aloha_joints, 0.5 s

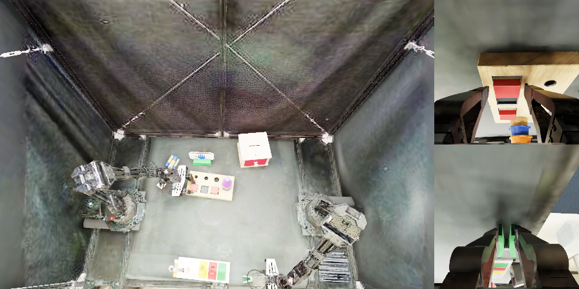R joints 55 16 35 -53 30 97, -279 -178 14, -3 50 -87, -100 -7 0, 19. L joints 31 0 51 -50 22 -99, 118 144 39, -5 -49 -87, 99 -12 1, 46. Camera -231 -4 1239, 44 2 -90, 3 -100 -1
[0.548, -0.001, 0.883, -0.868, 0.383, -1.720, 0.87, 0.966, 0.277, 0.607, -0.930, 0.520, 1.685, 0.35]

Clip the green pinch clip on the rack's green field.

[0.553, -0.066, 0.863, -0.736, 0.443, -1.860, 0.89, 0.970, 0.229, 0.600, -0.872, 0.555, 1.612, 0.00]
